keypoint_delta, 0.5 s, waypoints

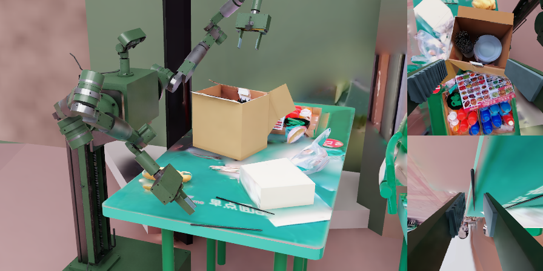R -43 782 1435, 67 74 -10, 16 0 99, 26. L 207 382 2262, -20 90 -39, -87 1 49, 86. Camera 847, 0 34 94, 100 0 0

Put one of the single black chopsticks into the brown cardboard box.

R513547498501498503499499494 L500500500496500502504500498
